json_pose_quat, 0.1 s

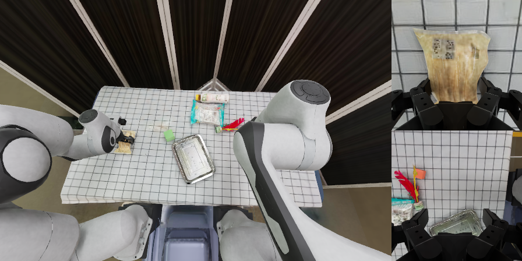R 327 -254 300, 0 -2 -100, -100 0 0, 85. L 394 373 21, 0 0 -100, -2 -100 0, 73. Camera 141 -39 854, 39 1 -92, 4 -100 1
{"right": {"position": [0.327, -0.254, 0.300], "rotation": [0.005, 0.706, -0.708, 0.007], "gripper": 0.085}, "left": {"position": [0.394, 0.373, 0.021], "rotation": [0.001, 1.000, -0.012, 0.002], "gripper": 0.073}}

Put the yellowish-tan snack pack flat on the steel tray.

{"left": {"position": [0.393, 0.376, 0.020], "rotation": [-0.002, 1.000, -0.011, 0.000]}}
